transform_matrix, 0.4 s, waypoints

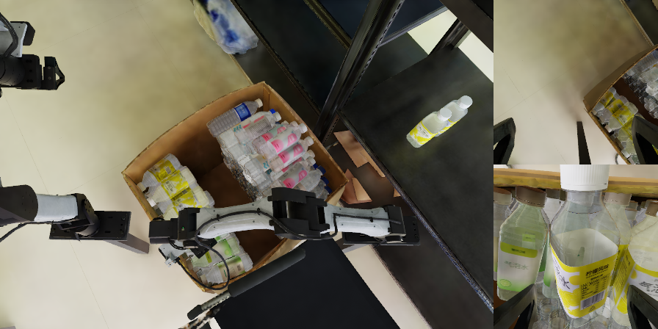R -11 120 -55, 10 10 -99, 73 67 14, 77. L 273 440 309, 45 -1 -89, 0 -100 1, 98. Camera -165 -24 969, 34 0 -94, 1 -100 1
right matrix: -0.675 0.730 0.104 -0.011 0.738 0.668 0.098 0.120 0.002 0.143 -0.990 -0.055; gripper: 0.077
left matrix: 0.895 -0.003 0.447 0.273 0.001 -1.000 -0.008 0.440 0.447 0.008 -0.895 0.309; gripper: 0.098

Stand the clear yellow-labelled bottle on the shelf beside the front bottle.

right matrix: -0.648 0.740 0.180 -0.007 0.757 0.652 0.039 0.127 -0.088 0.162 -0.983 -0.101; gripper: 0.076
